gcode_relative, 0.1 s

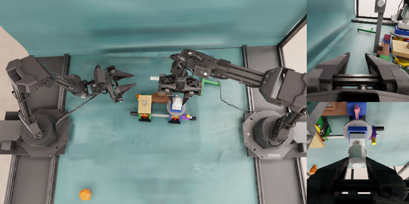R 102 -84 164, -42 4 -91, -11 -99 1, 34. L 217 99 88, 27 -96 -9, -96 -27 1, 33. Camera -159 -6 1039, 28 2 -96, 1 -100 -1

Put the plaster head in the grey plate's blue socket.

T1 G91 G1 X0.3 Y-0.2 Z-1.7 A0.0 B0.0 C0.0 S12.2
T2 G91 G1 X0.0 Y0.0 Z0.0 A0.0 B0.0 C0.0 S32.8
